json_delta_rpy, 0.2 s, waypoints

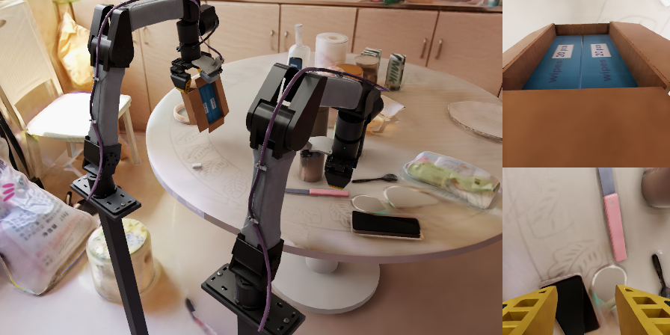R 350 -233 105, 11 12 -99, 93 35 15, 44. L 369 284 185, 8 0 -100, -100 -5 -8, 72. Camera -427 -637 730, 61 54 -57, 66 -75 0

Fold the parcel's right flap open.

{"right": {"position": {"x": 32.9, "y": 15.6, "z": -20.0}, "rotation": {"roll": 2.1, "pitch": -2.6, "yaw": 5.6}, "grip": 0.46}, "left": {"position": {"x": 18.8, "y": 16.5, "z": 5.0}, "rotation": {"roll": 8.1, "pitch": -1.0, "yaw": -0.1}, "grip": 0.60}}
